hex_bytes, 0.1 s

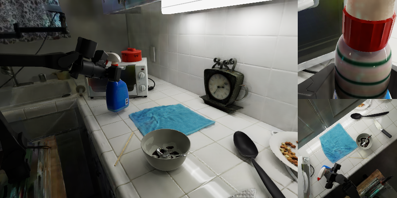R -172 200 781, 48 41 77, 85 0 -53, 37. Camera 388, -2 38 92, 100 5 0

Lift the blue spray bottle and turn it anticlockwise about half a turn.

7D380581280180A80EFFF
